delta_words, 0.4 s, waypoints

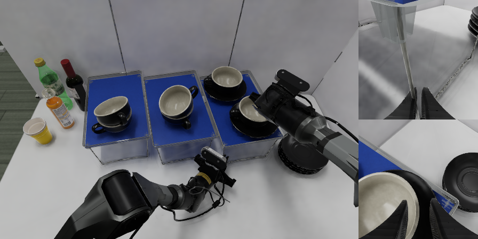R 272 503 416, 39 76 52, 73 9 -68, 22. L 151 693 368, 60 34 72, 77 0 -64, 5. Camera 732, 0 79 61, 100 0 0

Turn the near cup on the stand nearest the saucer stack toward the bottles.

R left 3 up 5 near 3 tipleft 1 open 1 L left 1 down 2 near 1 tipaway 0 close 5
